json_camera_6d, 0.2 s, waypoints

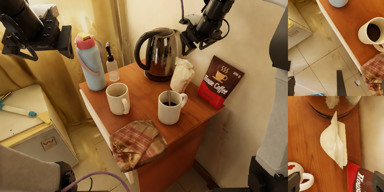R 175 -165 599, -16 46 88, 87 -36 34, 74. L -232 -103 426, 3 38 93, 100 -5 -1, 89. Camera 510, -3 -72 -69
{"right": {"position": [0.175, -0.165, 0.599], "rotation": [-0.472, -0.813, 0.340, 0.867, -0.360, 0.343], "gripper": 0.074}, "left": {"position": [-0.232, -0.103, 0.426], "rotation": [-0.045, -0.925, 0.377, 0.999, -0.052, -0.008], "gripper": 0.089}}

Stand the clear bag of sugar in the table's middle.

{"right": {"position": [0.170, -0.156, 0.607], "rotation": [-0.488, -0.795, 0.361, 0.861, -0.370, 0.350], "gripper": 0.074}, "left": {"position": [-0.235, -0.112, 0.417], "rotation": [-0.017, -0.945, 0.326, 0.999, -0.026, -0.022], "gripper": 0.090}}
